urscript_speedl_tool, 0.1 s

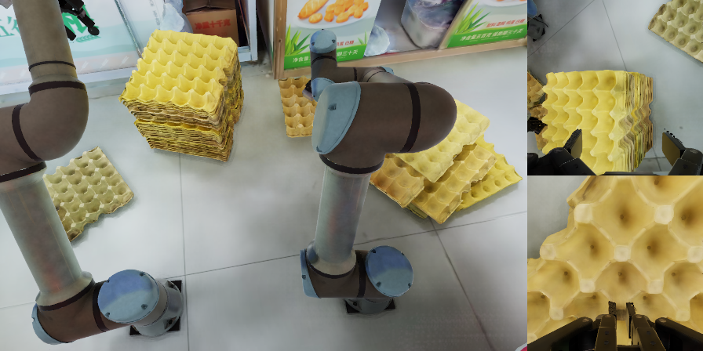R 206 871 806, 15 97 17, -76 0 64, 13. L -493 527 747, 49 86 -11, -85 50 17, 87. Camera 962, -1 87 50, 100 1 0

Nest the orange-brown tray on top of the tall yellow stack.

speedl(in_tool([0.031, -0.006, -0.272, -0.17, -0.01, -0.75]), a=5) # right
rq_move(255) # right
speedl(in_tool([0.000, 0.000, 0.000, 0.00, 0.00, 0.00]), a=5) # left
rq_move(0) # left
